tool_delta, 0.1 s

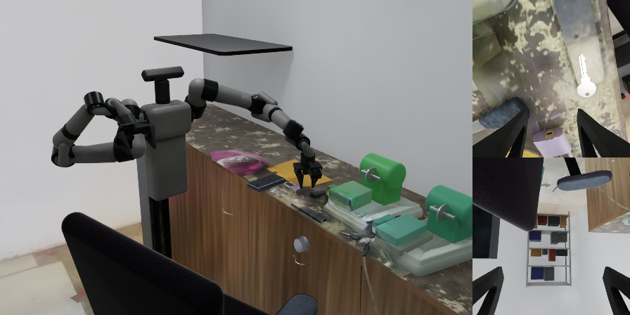R -316 493 1436, 49 61 -62, 78 1 62, 89. L 282 725 1660, 2 100 1, -98 2 -17, 45. Base. Camera 801, 0 34 94, 100 0 0

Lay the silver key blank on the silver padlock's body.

L512521503499501482501
